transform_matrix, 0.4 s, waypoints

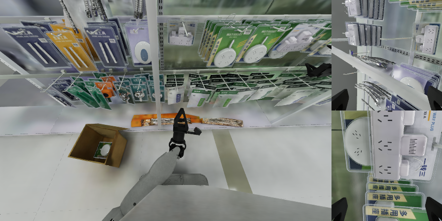R 664 -694 871, 99 17 -1, 1 0 100, 89. L 433 -23 727, 74 -11 66, 66 -9 -75, 89. Base. Camera 160 59 1164, 54 0 -84, 0 -100 0
right matrix: -0.167 0.012 0.986 0.664 0.986 0.003 0.167 -0.694 -0.001 1.000 -0.013 0.871; gripper: 0.089
left matrix: -0.144 0.659 0.738 0.433 -0.989 -0.089 -0.114 -0.023 -0.010 -0.747 0.665 0.727; gripper: 0.089
base: 0.000 0.000 0.000

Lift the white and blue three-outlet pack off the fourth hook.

right matrix: -0.164 -0.010 0.986 0.679 0.986 0.010 0.164 -0.695 -0.011 1.000 0.009 0.870
left matrix: -0.149 0.657 0.739 0.433 -0.989 -0.095 -0.115 -0.023 -0.005 -0.748 0.663 0.727; gripper: 0.090
